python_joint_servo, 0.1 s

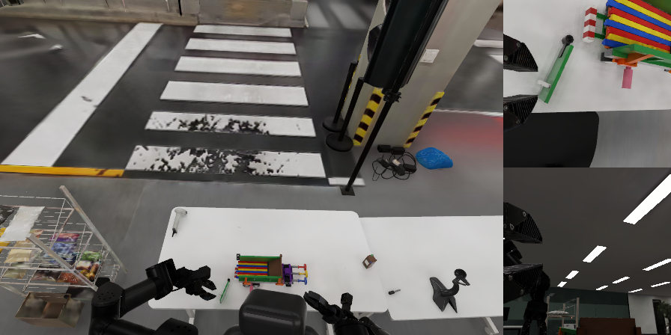R joints 6 -57 42 -79 -107 28 82, 266 -219 214, 47 79 39, 15 37 -92, 25. L joints -58 69 -98 -99 31 5 -38, 328 214 72, -3 -59 -81, -100 -4 7, 29. Camera -95 78 1398, 69 -4 -72, -2 -100 3
right.servo_j([0.112, -0.993, 0.731, -1.386, -1.865, 0.488, 1.433])
right.gripper.move(0.025)
left.servo_j([-1.004, 1.198, -1.710, -1.721, 0.543, 0.090, -0.669])
left.gripper.move(0.029)

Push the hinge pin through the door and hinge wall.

left.servo_j([-1.010, 1.241, -1.701, -1.887, 0.639, 0.303, -0.526])
